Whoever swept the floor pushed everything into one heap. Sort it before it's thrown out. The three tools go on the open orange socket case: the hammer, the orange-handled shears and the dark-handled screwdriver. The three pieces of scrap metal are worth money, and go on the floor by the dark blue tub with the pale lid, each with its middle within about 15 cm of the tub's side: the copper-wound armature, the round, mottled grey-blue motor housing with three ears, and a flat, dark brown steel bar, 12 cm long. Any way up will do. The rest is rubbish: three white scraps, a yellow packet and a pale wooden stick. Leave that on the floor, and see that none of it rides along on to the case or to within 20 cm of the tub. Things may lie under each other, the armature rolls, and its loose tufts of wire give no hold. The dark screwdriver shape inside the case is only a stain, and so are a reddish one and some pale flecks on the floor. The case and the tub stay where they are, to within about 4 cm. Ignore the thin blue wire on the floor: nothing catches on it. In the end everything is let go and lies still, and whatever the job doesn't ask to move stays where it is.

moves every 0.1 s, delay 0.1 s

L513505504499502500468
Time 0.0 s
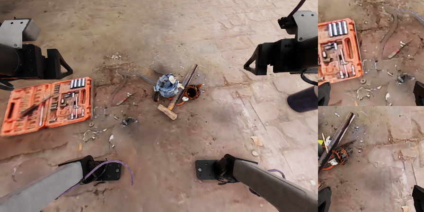C568 R576565308500588548600499502090 L428567305501590545600498502090

L526510507498505500468
L536515510497507500483
L537518511497506500500
L534518512497504501500
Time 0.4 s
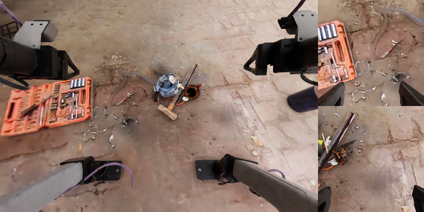C568 R576565308500587548600499502090 L437570306505590543600497494058

L533518512497503501500
L533517513497503501500
L533517513497503501500
L534518513497503502500
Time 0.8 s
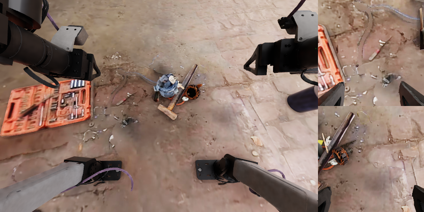C568 R576565308500587548600499502090 L450575310508591540599497485058

L534518512497504502500
L534519512497504502500
L534518513497504502500
L535517513498504502500
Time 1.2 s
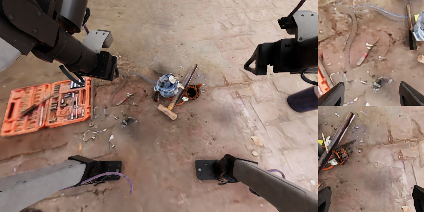C568 R576565308500587548600499502090 L463580313511593536597498477058

L536515514499504502500
L536511515500504501500
L536509516500504501500
L537509516500505501500
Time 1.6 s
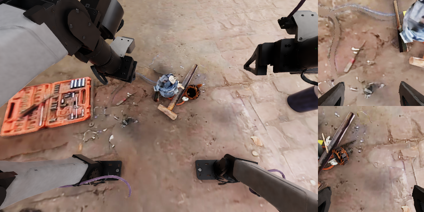C568 R576565308500587548600499502090 L475587316512594531595498469058

L537511515500505501500
L537512514499505501500
L537512514499505502500
L538512515499506502500
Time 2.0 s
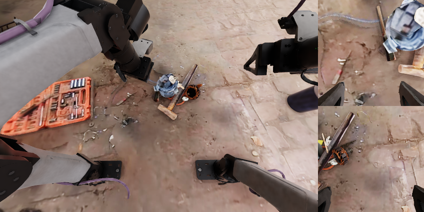C568 R576565308500587548600499502090 L487591320513595528593498462058

L538512514499506502500
L537513513499506502500
L537513512499506502500
L524509508499504502500
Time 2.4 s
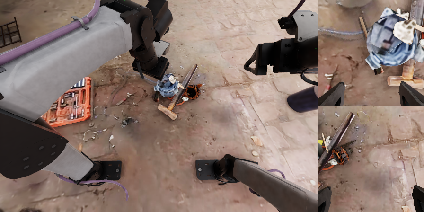C568 R576565308500587548600499502090 L500596324515596525589498455058

L522509506498504502500
L519508505498504503500
L521509506498504503500
L515509501497503503500
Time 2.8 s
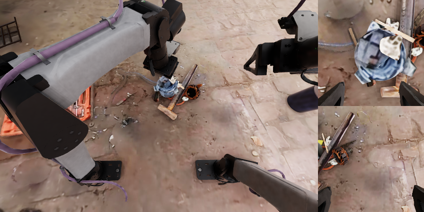C568 R576565308500587548600499502090 L509598328516596525587498451058

L510510498497503504500
L508508498497503503500
L509507500498503503500
L509508499498503503500
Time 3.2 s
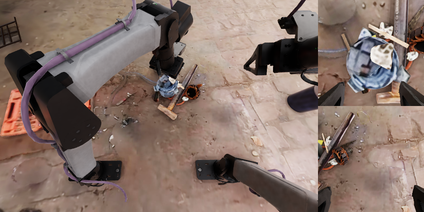C568 R576565308500587548600499502090 L513600329516596524586499449058

L508508499497503503500
L507507498497503504500
L507507499497503503500
L506508497497503503500
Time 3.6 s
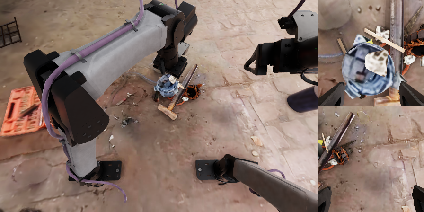C568 R576565308500587548600499502090 L516601330516596523585499448058

L503507496497503503500
L501506496497502503500
L500505496498502503500
L500504496498502503500
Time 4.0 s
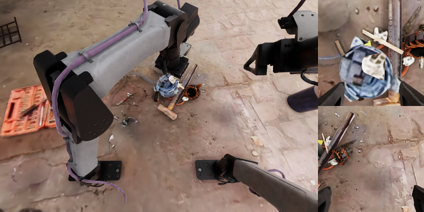C568 R576565308500587548600499502090 L518602331516596523585499447058

L500505495498502503500
L499505496498502503500
L499505496498501503500
L499505496498501503500
L499505496498501503500
L499505496498501503500
L499505497498501503500
L499504497498501502500
L498503499
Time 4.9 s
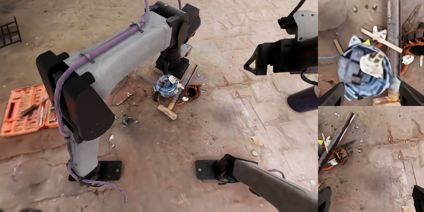C568 R576565308500587548600499502090 L518602330515597521584499446058

L498502499
L498501499
L498501499
L499501499
L498501499
L498501499
L499501499
L498501500
L498501500
hold
L500509501
L502516503
L502516502
L502521503
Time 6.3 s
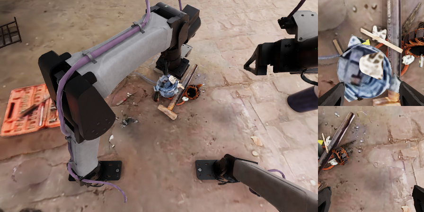C568 R576565308500587548600499502090 L518603330515597521584499445058

L502522502
L503521503
L502517503
L503514503
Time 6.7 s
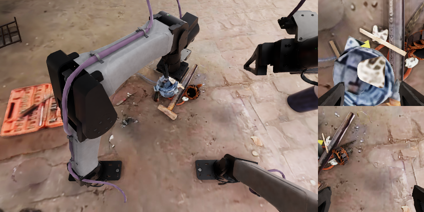C568 R576565308500587548600499502090 L519608330514597521584499445058

L502514502
L502515501
L501517501
L502517501
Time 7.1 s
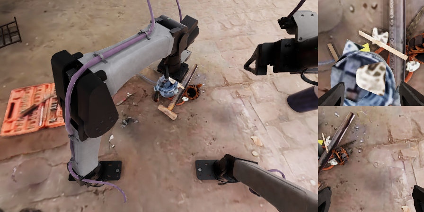C568 R576565308500587548600499502090 L519610331514597521584499445058

L501515501
L501511500
L500509499
L500508499
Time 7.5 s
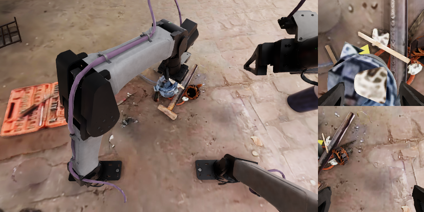C568 R576565308500587548600499502090 L520612332514597521584499445058

L500508499
L500507499
L499507499
L499507499
L500507499
L499507499
L499507499
L499507499
L499507498
L500507498
L499506499
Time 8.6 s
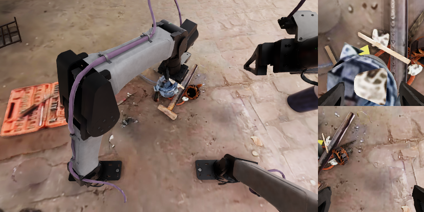C568 R576565308500587548600499502090 L520613332514597521584499445058

L500505499
L500505499
L500505499
L500505499
L500505499
L500505499
L500505499
L500505499
L500505499
L499503499
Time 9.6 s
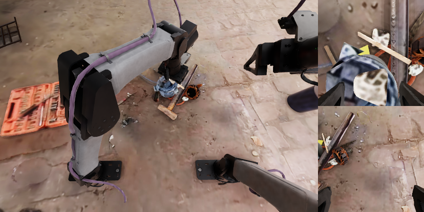C568 R576565308500588548600499502090 L520613332514597521584499445058

hold
hold
hold
hold
L500500500500500500460
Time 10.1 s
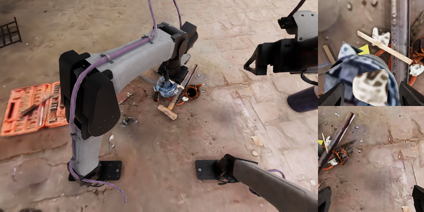C568 R576565308500588548600499502090 L520614332514597520584499445058

L500500500500500500460
L500500500500500500460
L500500500500500500465
L500499500500500500465
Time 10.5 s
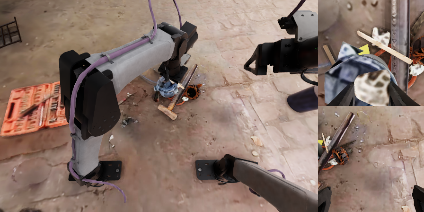C568 R576565308500588548600499502090 L520614332514597520584499445035

L500499500500500500465
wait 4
L496487500
L491475500500499500490
L478475501500496500490
L467478502501494499490
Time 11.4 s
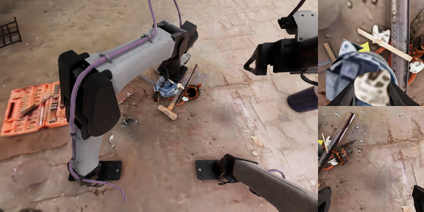C568 R576565308500588548600499502090 L519613331513597519584500445035

L455484502501493499490
L450483504502492498490
L454482507505492497490
L458483507505493496490
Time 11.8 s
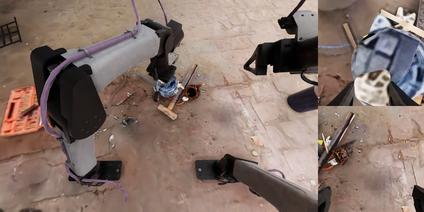C568 R576565308500588548600499502090 L505613330509598517587501451035

L460485506505493496490
L460486507505493496490
L459487507505493496490
L459487507505494496490
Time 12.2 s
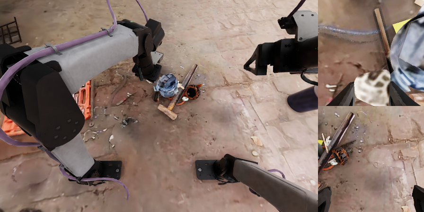C568 R576565308500588548600499502090 L491613331507598518591501459035

L460489506505494497490
L461491506505494497490
L468502505504495496490
L473511505504496496490
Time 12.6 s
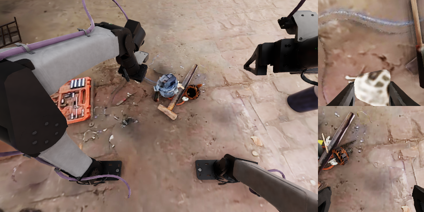C568 R576565308500588548600499502090 L477615332505598519594502466035

L485522504504498496490
L495525505505500496490
L502514508506501496490
L504512511506500496490
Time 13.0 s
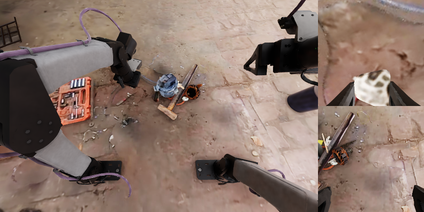C568 R576565308500588548600499502090 L471624330505598518595501469035

L504514511505500496490
L502519507503500497490
L501518503
L501513504502499498490
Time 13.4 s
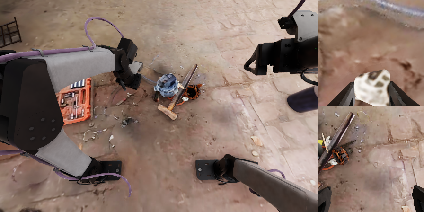C568 R576565308500588548600499502090 L471629332506597522595501468035

L502509505502499497490
L501509505502499497490
L501507503
L500507502
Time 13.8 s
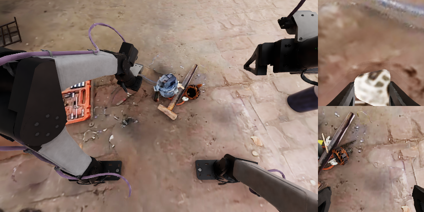C568 R576565308500588548600499502090 L472633332506597523595501468035

L501506502
L500508502
L500509501
L500506501
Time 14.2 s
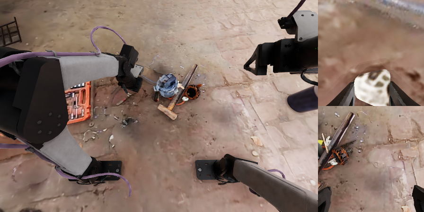C568 R576565308500588548600499502090 L472635332507597523595501468035

L500503502
L500500502
hold
L500500501500499498520
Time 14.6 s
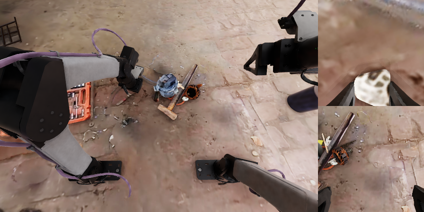C568 R576565308500588548600499502090 L472637332507597523595501468035

L500500501500499498520
L500500500500499498518
hold
hold
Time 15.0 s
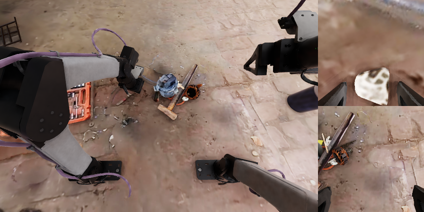C568 R576565308500588548600499502090 L472636333507597523595501468053

hold
hold
hold
hold
L499499501
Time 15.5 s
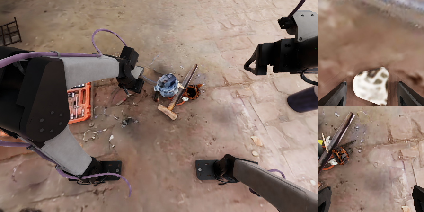C568 R576565308500588548600499502090 L472637332508597523595500468053

hold
hold
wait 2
R489508504498497500500 L499490498
R478515509495493500500 L498481496
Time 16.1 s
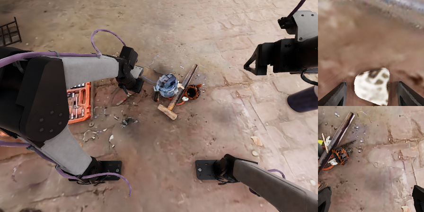C568 R576565308500588548600499502090 L472637332508597523595500468053

R469522512493491500500 L498473494
R467527514492491500500 L497465494
R468527514493492499500 L496462494
R469525514494493498500 L495462494
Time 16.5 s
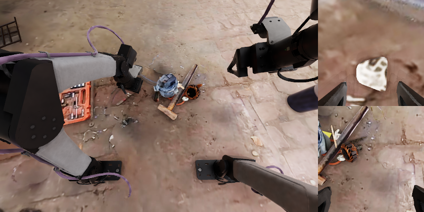C568 R566571311495591542599499514090 L471632330508597522595500468053

R469524515494493498500 L493463493501500501500
R469525515493493498500 L492463492
R469525514493492498500 L489464491500501501500
R469525514493492498500 L486466490
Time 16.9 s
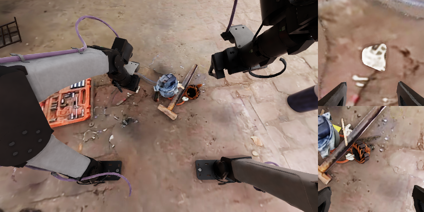C568 R555579316492594534597499526090 L469624328508597522595500469053

R468523514494492498500 L484467490499501502500
R468521515495492498500 L485469488
R467519516496492498500 L485469488499502502500
R467517517496492497500 L484470487499503502500
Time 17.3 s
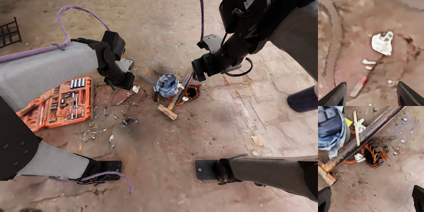C568 R544588319491597524593499536090 L464617324506598520596500471053

R467517516496492497500 L483469487499503502500
R467519516495491497500 L484469488500503502500
R468520514495491497500 L484469487500503502500
R468520514495491496500 L484469486499503502500
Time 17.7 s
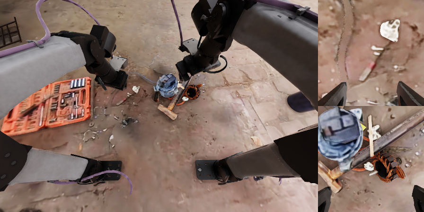C568 R533595324492598518589499546090 L458611321505598519596501471053

R470519512495491496500 L484471487499503502500
R473516510496491496500 L486474488499503502500
R479514507496492496500 L489477489500503502500
R488508503497495497500 L493481492500503502500
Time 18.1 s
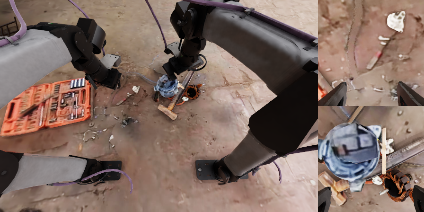C568 R523602329493599513584499554090 L454605318504598517596502471053

R491506501496495497500 L494482494501503502500
R492506500496496497500 L494482495
R491507500496496497500 L493482496
R492509498496496497500 L494482496
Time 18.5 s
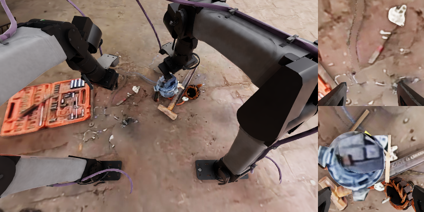C568 R519604331494599512582498557090 L452604316503599516595502470053

R493508497496496497500 L495483497502502501500
R494506498496496497500 L495483498
R493506499497496497500 L495483498
R493506499497496497500 L495484498
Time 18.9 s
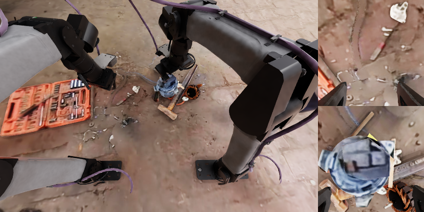C568 R517606332495599510581498559090 L451602315503599516595502470053

R496506497497497497500 L497485498
R499504496497498498500 L498486499
R501503496497498498500 L499487500
R501502496497498498500 L500487500
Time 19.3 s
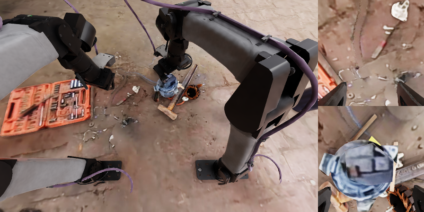C568 R515607333495599509580498560090 L450601314503599515595502470053

R501502496497499498500 L500487500
R501502496497499498500 L500489500
R501503496497499498500 L499492500
R501503496497499498500 L499493500
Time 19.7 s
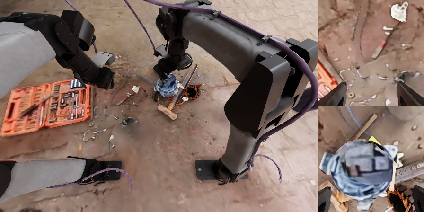C568 R515606332495599509579498561090 L450600314503599516595502469053

R501503496497499498500 L500494500
R501503496497499498500 L500494500
R500503496498499498500 L499495500
R500503497498499498500 L500495500
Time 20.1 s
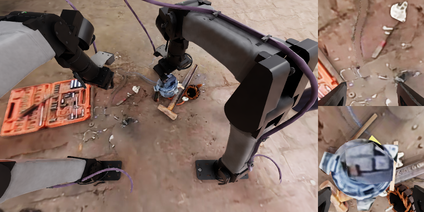C568 R515606332495600509579498561090 L450599314503599516595503469053

R500502497 L500495500
R500502497 L500495501
R500502497 L500495501
R500502497 L500495501
R500502497 L499495500
R500501497 L500495500
R500502497 L500496500
R500501497 L500497500
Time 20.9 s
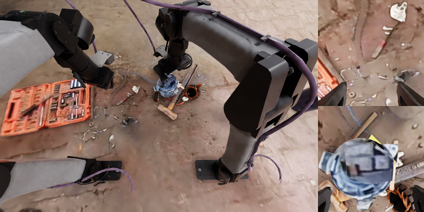C568 R515607332496600509579498561090 L450599314503599517595503469053

R500502497 L500497500
R500502497 L500497501
R500502497 L499497500
R500502497 L500497500
R500502497 L500497500
R500501497 L500497500
R500501498 L500497500
L500497500
L500497501
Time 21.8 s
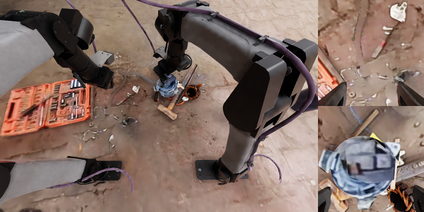C568 R515607331497600507579498561090 L450599314503599517595503469053

L500498501
hold
hold
hold
